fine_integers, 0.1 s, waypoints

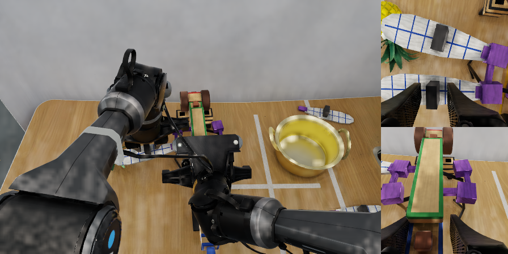R 270 17 117, 77 5 -63, 6 -100 0, 41. L 297 136 140, 19 7 -98, 20 -98 -3, 30. Camera -51 43 661, 60 0 -80, 0 -100 0
27023,1699,11694,-28158,-891,-13319,4053,29747,13631,14044,-30577,-3107,-3031,3033

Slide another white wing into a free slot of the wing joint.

25828,1953,13917,-28077,-884,-13303,3997,29855,13630,14110,-30542,-3070,-3108,3078
